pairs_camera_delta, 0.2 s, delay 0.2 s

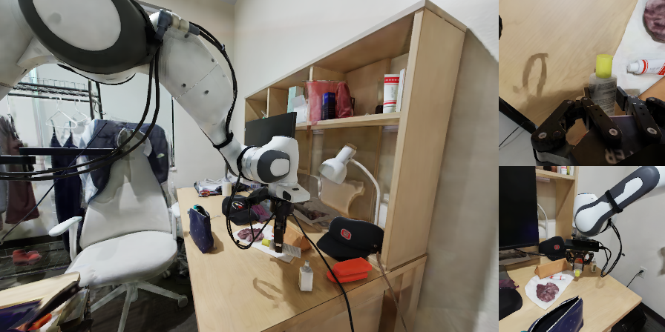R 99 258 585, -2 99 13, 28 -12 95, 44. Camera 394, 3 -99 -14

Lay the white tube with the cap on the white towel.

position x=+13 y=+1 z=+15 rotation rx=+0.4 ry=+3.5 rz=+1.0 grip=-40
